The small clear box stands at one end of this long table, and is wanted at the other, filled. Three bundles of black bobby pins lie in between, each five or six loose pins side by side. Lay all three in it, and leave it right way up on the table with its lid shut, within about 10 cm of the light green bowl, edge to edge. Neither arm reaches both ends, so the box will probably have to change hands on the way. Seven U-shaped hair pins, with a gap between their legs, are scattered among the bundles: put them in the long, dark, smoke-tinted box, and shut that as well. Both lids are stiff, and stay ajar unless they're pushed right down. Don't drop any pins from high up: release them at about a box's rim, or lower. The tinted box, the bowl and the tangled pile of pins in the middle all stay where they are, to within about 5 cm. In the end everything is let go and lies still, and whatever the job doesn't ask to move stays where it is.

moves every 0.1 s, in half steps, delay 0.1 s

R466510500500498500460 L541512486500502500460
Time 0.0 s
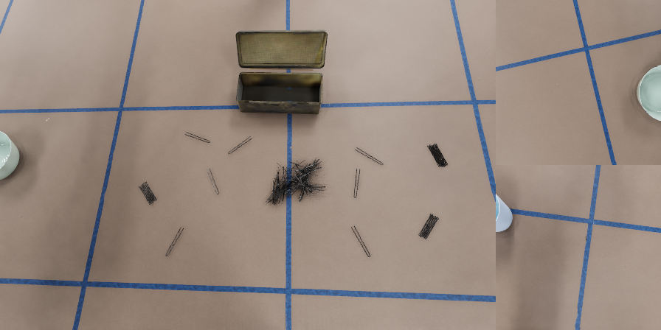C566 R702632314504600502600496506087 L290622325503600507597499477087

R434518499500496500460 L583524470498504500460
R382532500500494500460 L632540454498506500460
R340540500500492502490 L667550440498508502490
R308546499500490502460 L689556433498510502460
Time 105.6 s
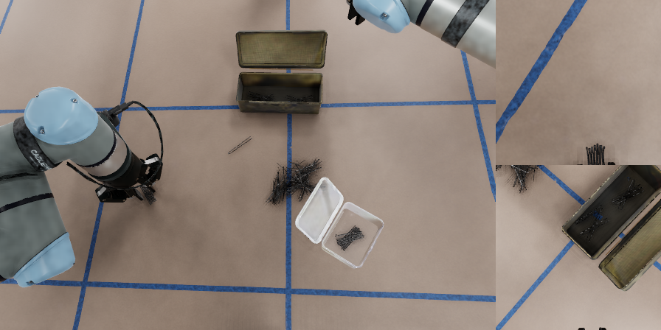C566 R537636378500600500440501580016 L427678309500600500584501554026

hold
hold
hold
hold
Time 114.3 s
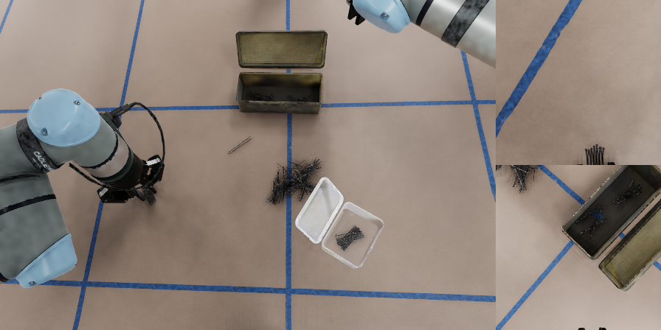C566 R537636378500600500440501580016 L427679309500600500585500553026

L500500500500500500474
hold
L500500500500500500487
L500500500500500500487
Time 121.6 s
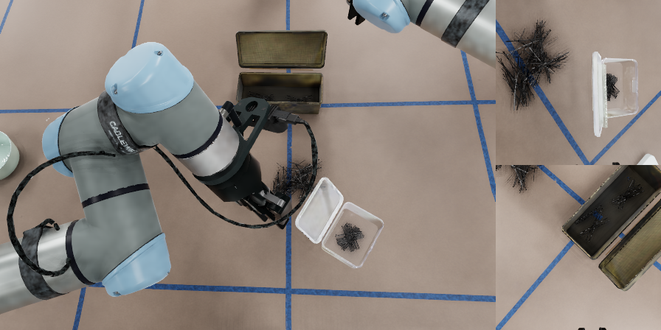C566 R537636378500600500440501580016 L496645284538589475575455451034

L496502504
L498502504
hold
hold
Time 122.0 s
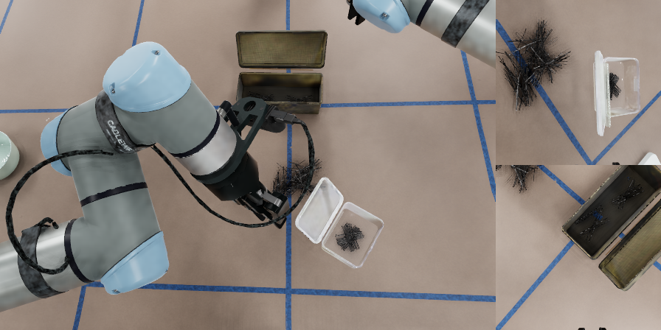C566 R537636378500600500440501580016 L495646285538589475574455451034

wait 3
L518510509489502485500
L535522518478504469500
L549538514476504465500
L556552507478504465500
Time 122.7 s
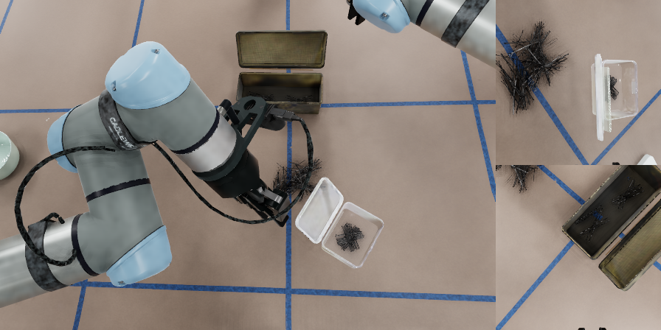C566 R537636378500600500440501580016 L497647286542586472572450452034

L554560493485504477500
L551566482489502485500
L539550480494502492500
L527536481
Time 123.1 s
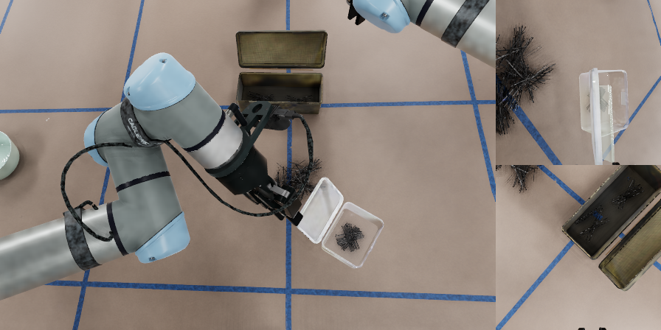C566 R537636378500600500440501580016 L503654287551579465565439456034

L517520487498502498466
L510510492500502498466
L506504494500500498466
L504502496
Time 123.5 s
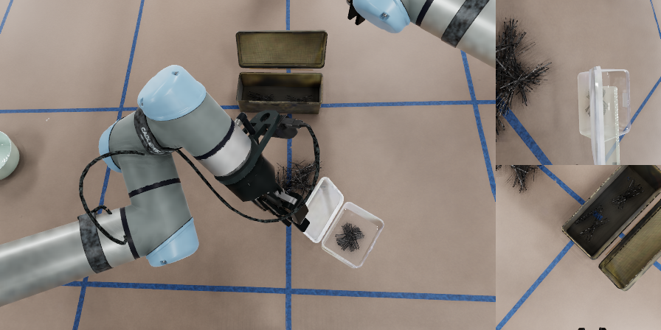C566 R537636378500600500440501580016 L505657285552578464564437456027

L504500496500500500479
L502500498500500500493
L500500498500500500495
L500500500500500500495
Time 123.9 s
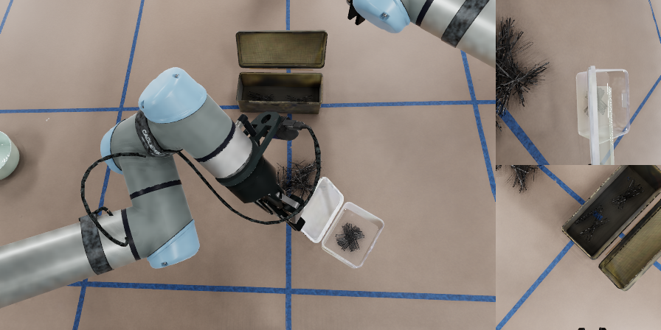C566 R537636378500600500440501580016 L506657284552578464564437456004

L498500500500500500495
hold
R477506485 L496470500
R457514470 L494440500
R417524442 L450420504500484500495
R382530420 L406410513500468500495
R357528401 L363418517500454500495
R343524391 L333428518500444500495
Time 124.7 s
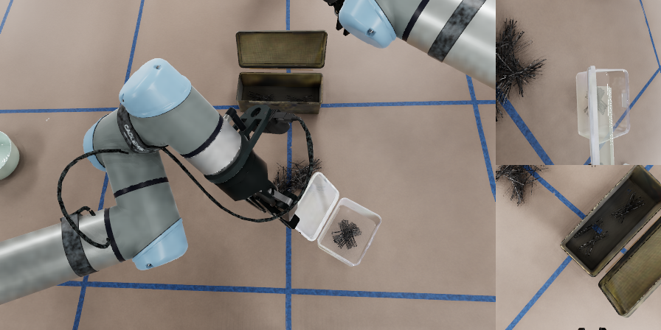C566 R530639372501600499440501580016 L501650284554578467566437460004

R336526386 L313444519500438500495
R332530384 L303454520500434500495
R340554388 L297466520500430500495
R347578393 L293474522500428500495
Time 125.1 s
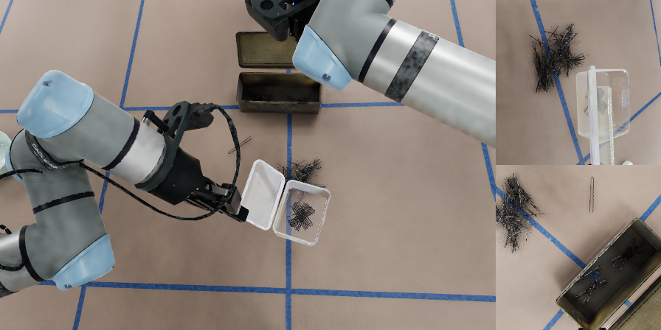C566 R511642359501600500440501580016 L480643286560578481574437477004

R363608402 L293482522502426500495
R376630412 L291486520502428498495
R394626425 L291490518500428498495
R413618436 L291492518500430498495
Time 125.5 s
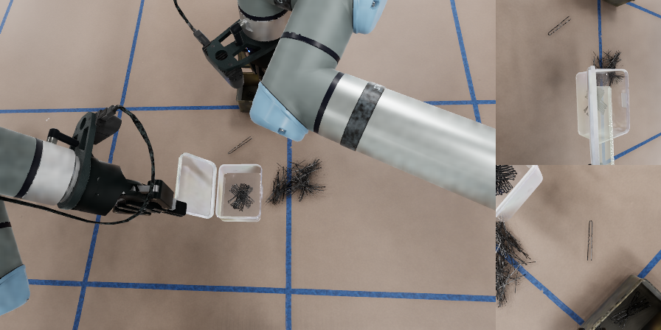C566 R494654348501600500440501580016 L455641289563578500578437500004

R438584455 L291494518500430498495
R461556470 L291494518500430500495
R477530483 L289496518500428500495
R486516491 L289498518500426500495
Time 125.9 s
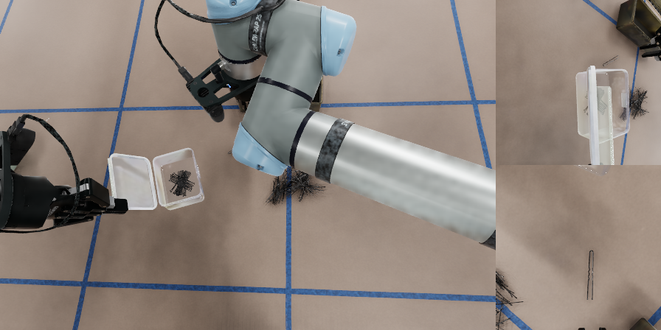C566 R486665342501600500440501580016 L430641291560578518575437523004

R492508494 L289504518500428500495
R494504496 L289510516502428500495
R496502496 L289520516502430500495
L289530516502432500495
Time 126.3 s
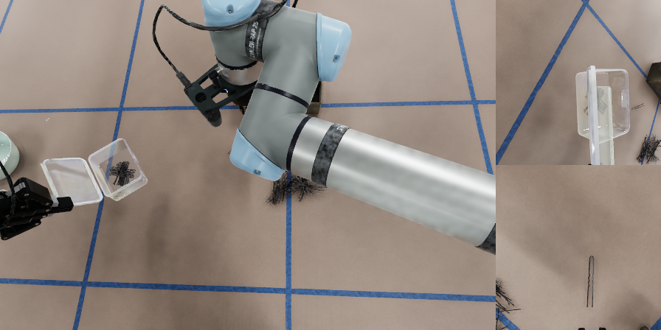C566 R485666341500600500440501580016 L405642293552578535565437544004

L303540516500436500495
L317550515500440500495
L362564511500456500495
L404576507500470500495
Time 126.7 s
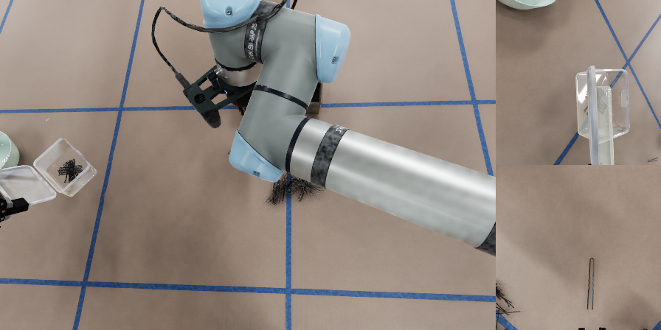C566 R485666341500600500440501580016 L382646295541578548551437559004

L444570505500482500495
L470560503500492500495
L488540503
L496524502
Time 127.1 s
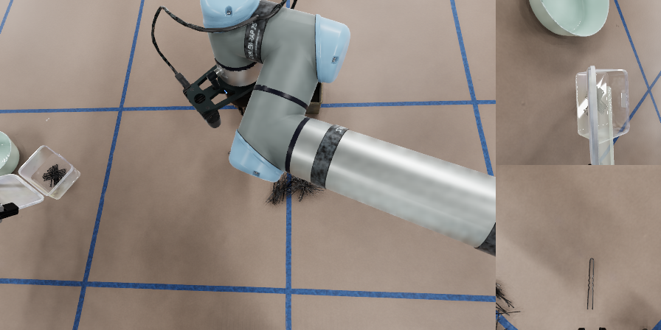C566 R485666341500600500440501580016 L373654296536578551545438564004

L498514500
L500506500
hold
hold
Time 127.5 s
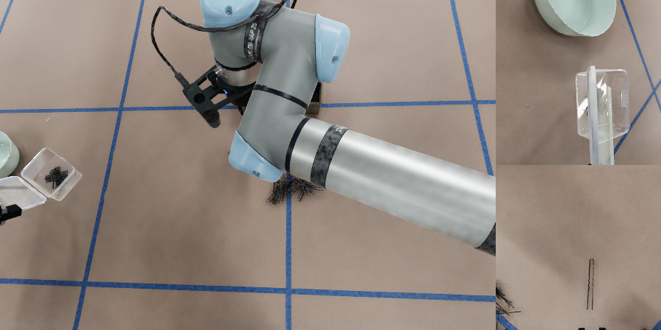C566 R485666341500600500440501580016 L373657296536578551545438564004

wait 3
L502496504494500504495
L504492506486500509495
L509484514473500519495
L511478517461500528495
L513476521452500534495
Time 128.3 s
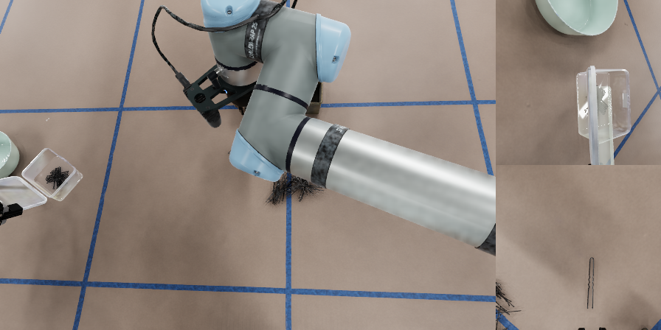C566 R485666341500600500440501580016 L373656296533582547547442567004

L515476523446498537495
L515478525444498539495
L515480527442498539495
L517482527440498539495
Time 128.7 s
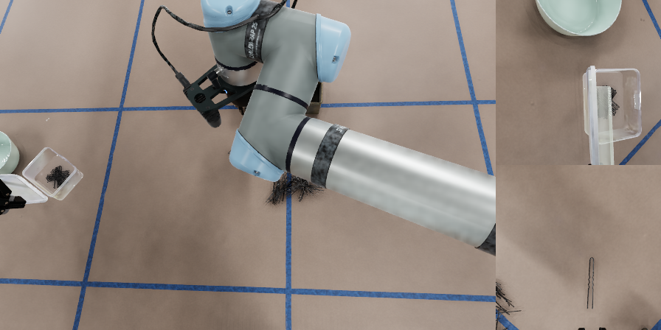C566 R485666341500600500440501580016 L375655299519594529554465577004

L517484527440498539495
L517488527440498539495
L517492527440498539495
L517494527440498539495
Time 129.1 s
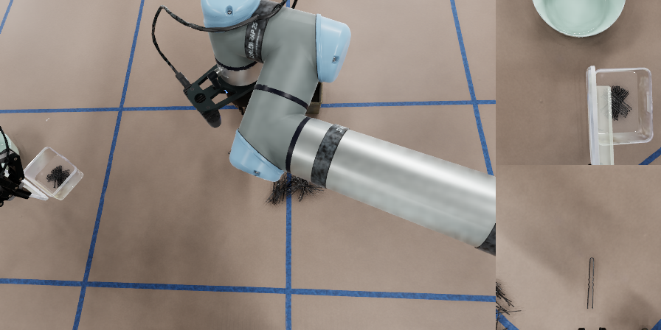C566 R485666341500600500440501580016 L378653303503600505557494582004

L517498527440498541495
L517502525440498541495
L517504525440498541495
L517508523440498541495
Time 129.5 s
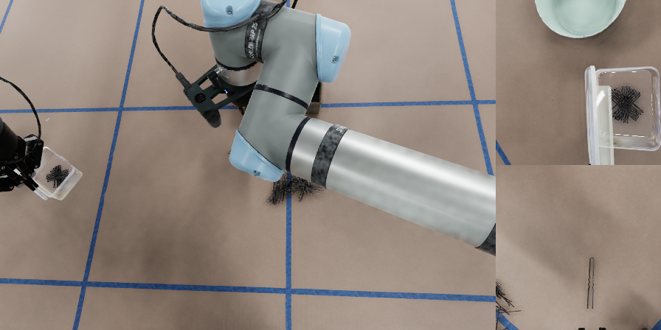C566 R485666341500600500440501580016 L380654306486597481556524580004

L519508525440498539495
L519510523440498541495
L517514523440498541495
L515514519448498535495
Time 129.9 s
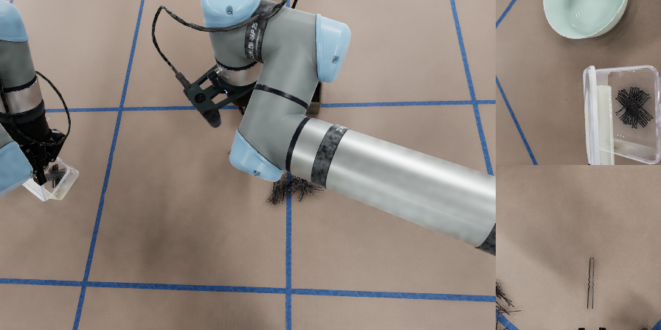C566 R485666341500600500440501580016 L382656309470586458549552570004

L513512515453498530495
L510508510467500522495
L508504504479500513495
L504502502488500507517
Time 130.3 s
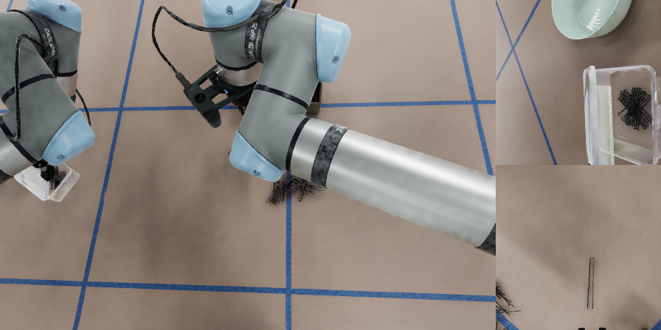C566 R485666341500600500440501580016 L383657312460571442540570559004

L502500500494500504517
L500500500498500502517
L500500498498500502517
L500500498500500500508
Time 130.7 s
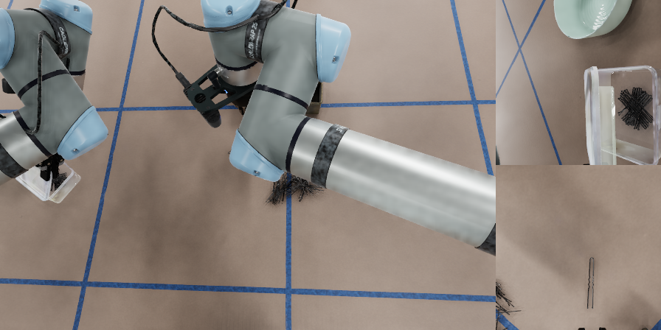C566 R485666341500600500440501580016 L384658312459568440539573556018

hold
hold
hold
hold
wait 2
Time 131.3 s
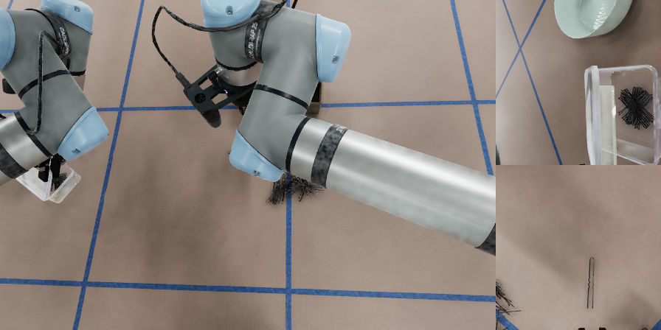C566 R485666341500600500440501580016 L384657312458568440539573556021

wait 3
L510500494
L521500487
L529500479
L537498474
L524486467519500487500
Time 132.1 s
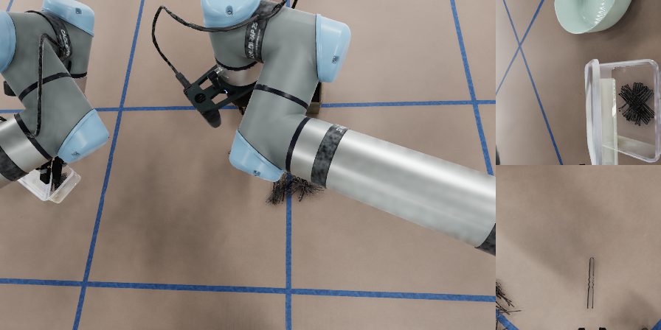C566 R485666341500600500440501580016 L385658310459568440539573556021

L510474463539500474500
L483468471562500457478
L459464480579500444478
L434470511587500440478
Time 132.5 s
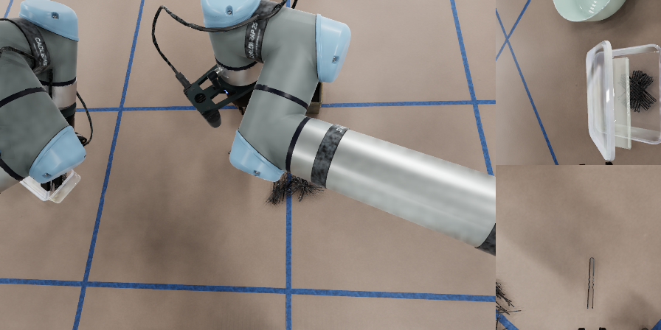C566 R485666341500600500440501580016 L386656307465579450545561565021

L416474540589500438490
L417486560579500444491
L421496572572500450500
R483516489 L451516572550500464500
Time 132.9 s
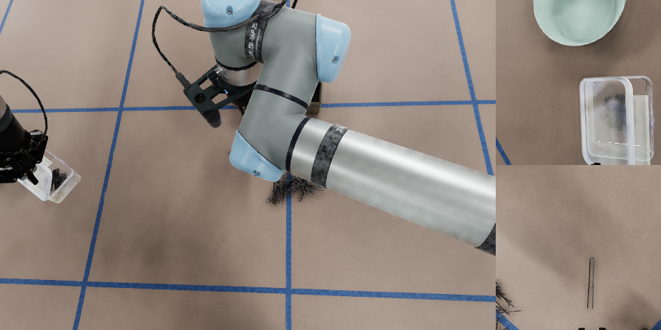C566 R485666341500600500440501580016 L377655310487597482556522580000

R465534476500502500500 L479534569533498476500
R450552466 L499550558517498487500
R442562461 L510560548510498494500
R452558468 L514556537
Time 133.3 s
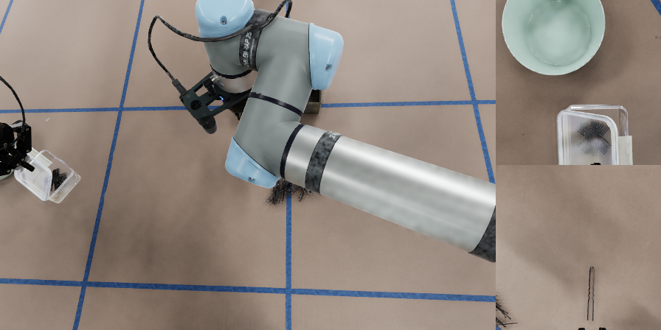C566 R482670339501600500440501580016 L373658318499600498557502582000

R465552476 L513552525
R479540485 L511540515
R488532493 L506532510
R494522496 L504522506
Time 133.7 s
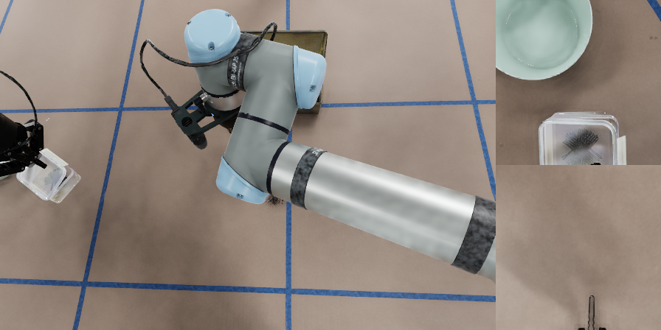C566 R477676336501600500441501581016 L375664321500600500556500583000

R496516498 L502516504
R498510498500500500492 L502510502
R498504500500500500492 L502506502
R498502500500500500492 L502504502
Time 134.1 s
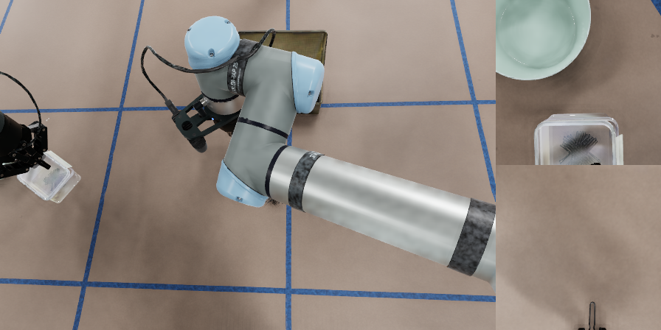C566 R477678336501600500441501581016 L375666322500600500556500583000

hold
hold
hold
hold
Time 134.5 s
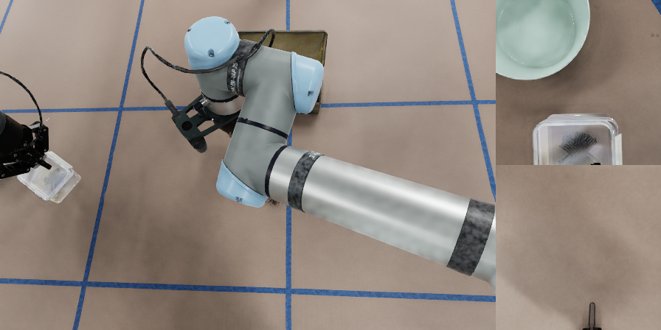C566 R477678336501600500441501581008 L375666322500600500556500583000

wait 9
R500502500 L498500500
L498502500
hold
hold
hold
hold
hold
hold
hold
R500500500500500500493
R500500500500500500493
R500500500500500500493
hold
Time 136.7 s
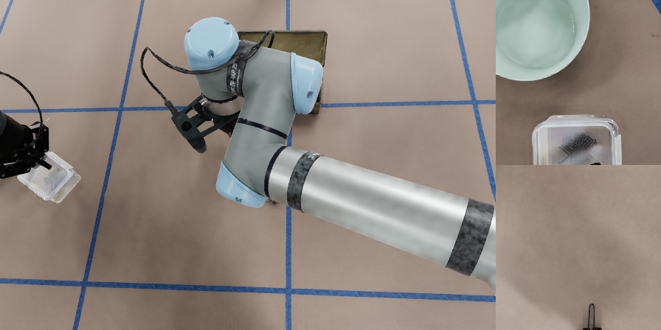C566 R477679336501600500441501581006 L375667322500600500556500583000

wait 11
R502472504502504502496
R504444510502506502496
R522406543508526508496
R542380578513546513496
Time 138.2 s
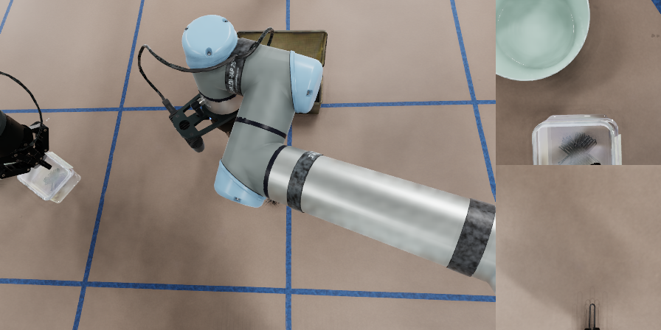C566 R476676336500600500442500581004 L375667322500600500556500583000

R564392621519560519496
R580414654521570521496
R573464649519562519496
R563506635515552515496
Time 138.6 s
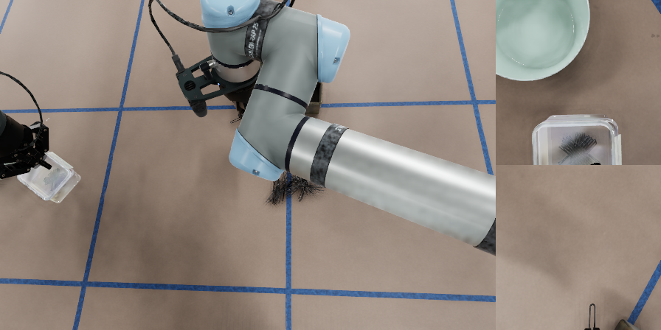C566 R482664348494600507461491592004 L375667322500600500556500583000

R543536598511536512496 L500502500
R529554567506522506496
R516542539504512504514
R507528524502506502512
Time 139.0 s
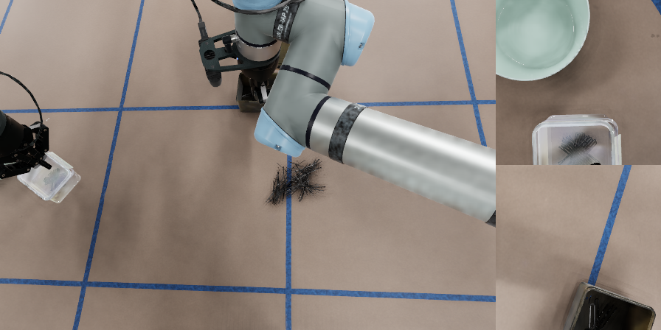C566 R488666360491599513478485596004 L375667322500600500556500583000

R505516514500502502512
R502506508500502500512
R502502506500500500507
R502498506
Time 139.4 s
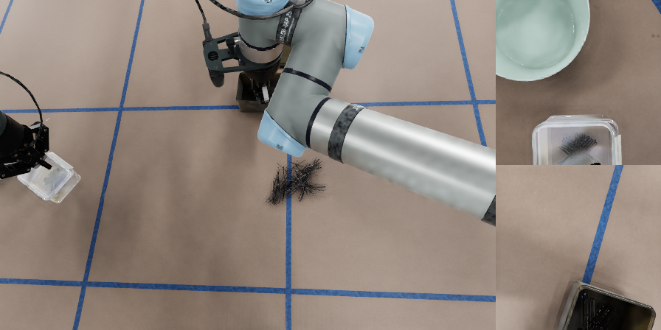C566 R488669362490599514479484597017 L375667322500600500556500583000

R502498504
R502498504
hold
hold
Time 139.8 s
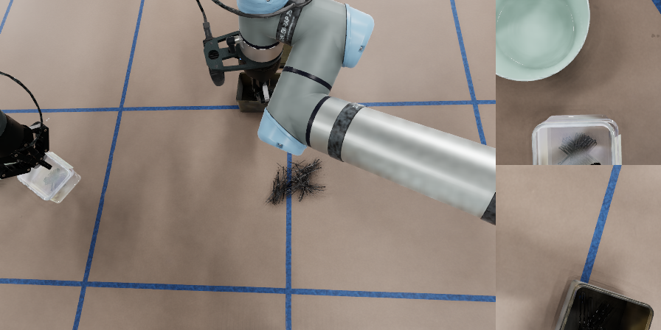C566 R488669363490599514479484597017 L375667322500600500556500583000

hold
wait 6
R504470494 L500466500500500500540
R506438492 L500432500500500500540
R526390499494508504520 L502402500500500500540
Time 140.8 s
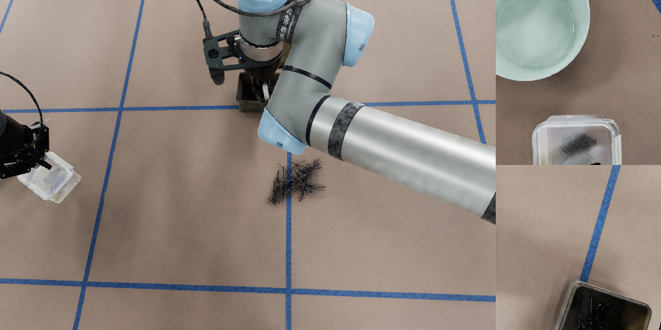C566 R488668363490599514479484596016 L375666322500600500556500583000

R549352510488514507520 L498382500500500500540
R573328522481522511520 L498406500500500500540
R590314534475528515520 L498432500500500500540
R621338550471532517511 L498460500500500500540
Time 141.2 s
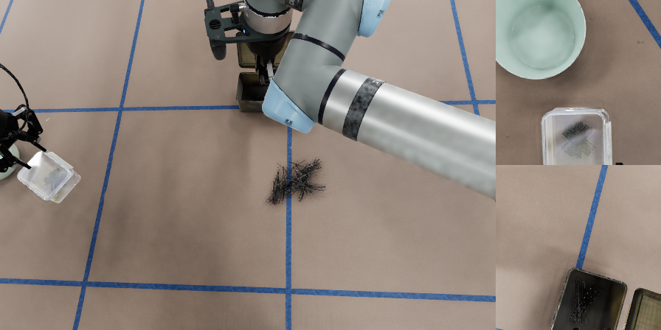C566 R492652364488599511484488598031 L376655322500600500557500582040

R645364563471534517500 L498478500500500500540
R668420576471534517500 L498488500500500500537
R684468583471534517500 L498492500500500500523
R668506576475528515500 L498496500500500500509
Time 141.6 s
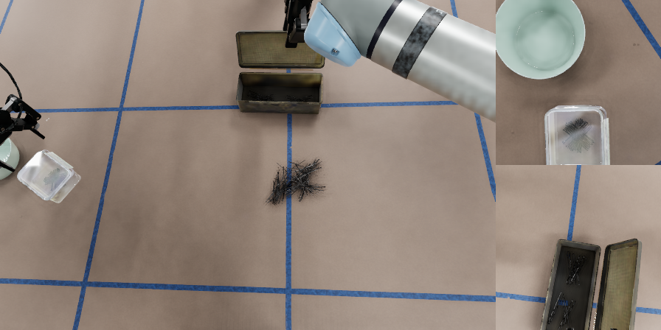C566 R508635371482598501498499600036 L376651322500600500557500582079

R649530569477524513500 L498498500500500500507
R608530549484518509500
R572524531488512507500
R541516518494506502500
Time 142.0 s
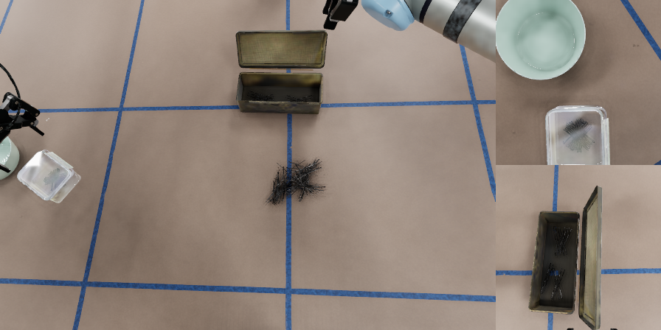C566 R525637379476597494508508599036 L375651322500600500557500582087

R522510509
R514506503
R510504502
R506504502
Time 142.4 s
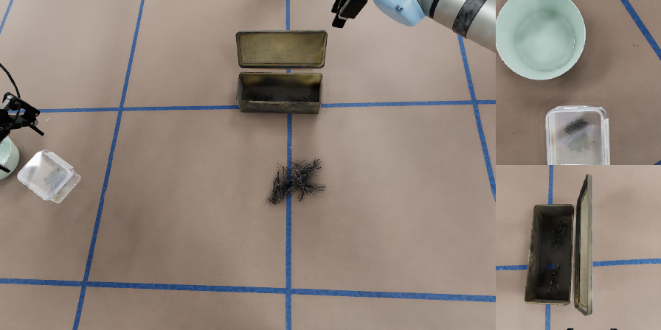C566 R529638380475597492510510599036 L375651322500600500557500582087

R504502500
hold
hold
hold
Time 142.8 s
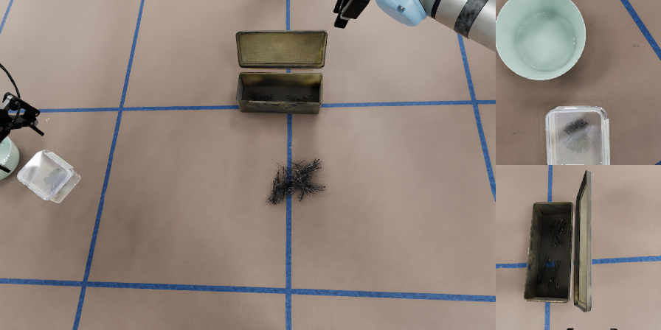C566 R529638380475597492510510599036 L375651322500600500557500582087

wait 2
R468506504482500503500
R440514505462498504500
R428534499458498504500
R426550496460498504500
R437562487472498503500
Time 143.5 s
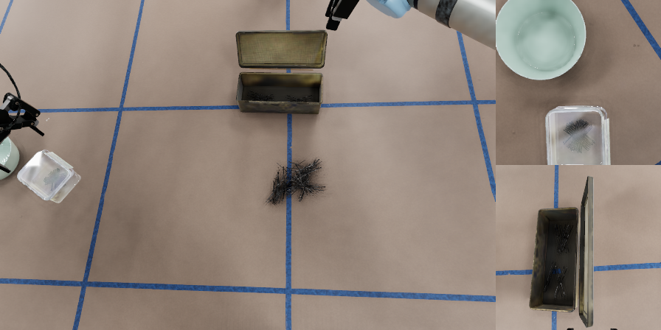C566 R525641381475595482509521597036 L375651322500600500557500582087

R449574478482498503500
R463560480490498502500
R475542483
R483524489498500502464
